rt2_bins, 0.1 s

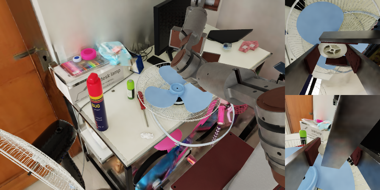R 533 19 165, 92 38 -8, 39 -89 22, 47. L 532 19 167, -2 7 -100, -92 -40 -1, 47. Camera 4 729 816, 53 -46 -71, -65 -76 0

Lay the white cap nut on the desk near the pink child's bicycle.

0 128 128 128 128 128 128 250 128 128 128 128 128 128 74
